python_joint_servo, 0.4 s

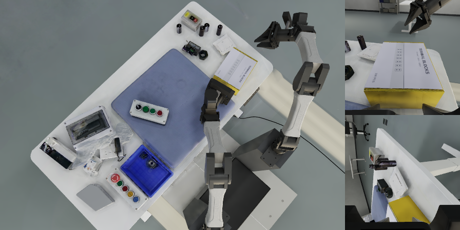R joints -54 139 119 -49 -53 22, 408 -559 103, 78 30 -55, -49 -26 -83, 39. L joints -46 142 104 17 32 11, 390 -276 61, 17 -94 -31, -98 -18 1, 73. Camera 268 211 1292, 16 -17 -97, -73 -68 0
right.servo_j([-0.940, 2.428, 2.076, -0.849, -0.930, 0.383])
right.gripper.move(0.039)
left.servo_j([-0.807, 2.476, 1.810, 0.293, 0.556, 0.196])
left.gripper.move(0.073)

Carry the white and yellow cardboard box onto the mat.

right.servo_j([-0.907, 2.467, 1.927, -0.757, -0.942, 0.517])
left.servo_j([-0.808, 2.497, 1.805, 0.317, 0.569, 0.213])
